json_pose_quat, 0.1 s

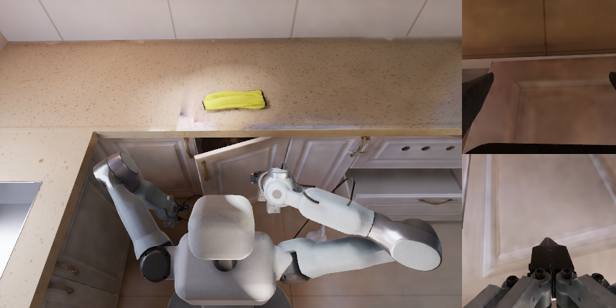R 349 -115 589, 64 17 -75, -11 99 13, 0. L 401 280 126, 43 -2 -90, 4 100 0, 101. Camera -189 -35 1532, 55 2 -83, 0 -100 -2
{"right": {"position": [0.349, -0.115, 0.589], "rotation": [0.346, -0.029, 0.934, 0.081], "gripper": 0.000}, "left": {"position": [0.401, 0.280, 0.126], "rotation": [0.220, 0.018, 0.975, -0.004], "gripper": 0.101}}

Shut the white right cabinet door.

{"right": {"position": [0.356, -0.102, 0.582], "rotation": [0.337, -0.029, 0.937, 0.090]}, "left": {"rotation": [0.220, 0.017, 0.975, -0.003]}}
